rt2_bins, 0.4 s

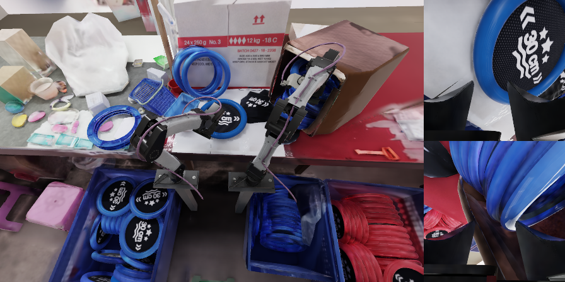R 333 -465 247, 39 -22 -89, 82 -36 45, 68. L 253 27 71, 52 12 -85, 79 -44 42, 56. Camera -299 -40 866, 52 6 -85, 5 -100 -4

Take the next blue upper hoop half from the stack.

0 133 118 128 127 129 129 54 128 128 128 128 128 128 90
